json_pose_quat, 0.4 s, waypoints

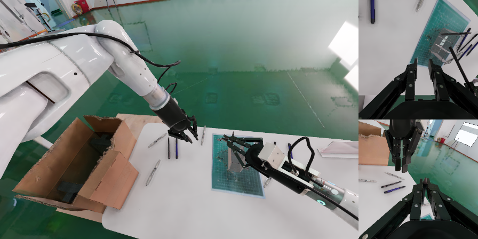R 509 -22 265, 51 85 -13, 83 -44 35, 7. L 512 102 224, 9 -37 -92, 48 -80 37, 22. Camera 215 21 707, 61 26 -75, 25 -96 -12
{"right": {"position": [0.509, -0.022, 0.265], "rotation": [0.217, -0.575, -0.483, -0.624], "gripper": 0.007}, "left": {"position": [0.512, 0.102, 0.224], "rotation": [0.196, 0.948, 0.251, -0.003], "gripper": 0.022}}

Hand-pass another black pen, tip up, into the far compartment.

{"right": {"position": [0.545, -0.035, 0.259], "rotation": [0.228, -0.648, -0.470, -0.554], "gripper": 0.000}, "left": {"position": [0.521, 0.151, 0.182], "rotation": [0.146, 0.961, 0.231, 0.029], "gripper": 0.023}}
